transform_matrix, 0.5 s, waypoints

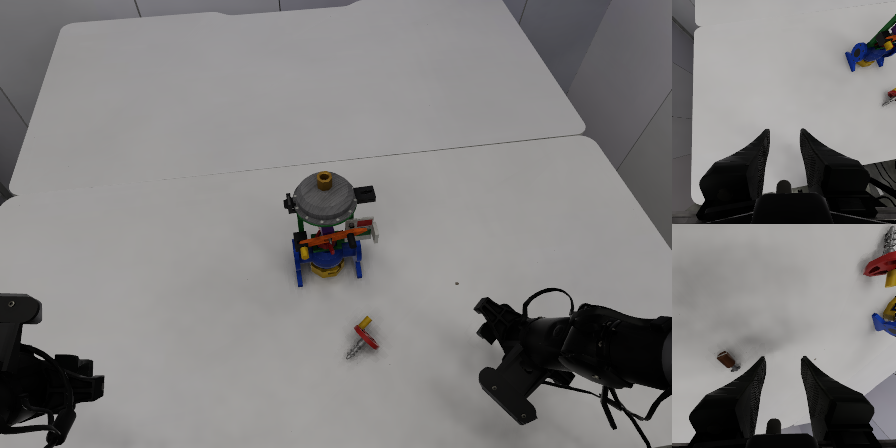R 258 -213 53, 41 8 -91, 66 66 35, 42. L 227 320 180, 52 -5 -86, -11 -99 -1, 36. Camera 14 44 688, 60 -6 -80, -10 -99 0
right matrix: -0.628 0.664 0.406 0.258 0.747 0.660 0.075 -0.213 -0.218 0.350 -0.911 0.053; gripper: 0.042
left matrix: 0.849 -0.113 0.516 0.227 -0.103 -0.994 -0.047 0.320 0.518 -0.014 -0.855 0.180; gripper: 0.036

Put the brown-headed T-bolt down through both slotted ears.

right matrix: -0.787 0.552 0.276 0.220 0.556 0.828 -0.072 -0.248 -0.268 0.097 -0.958 0.046; gripper: 0.043
left matrix: 0.861 -0.109 0.496 0.221 -0.096 -0.994 -0.052 0.318 0.499 -0.003 -0.867 0.176
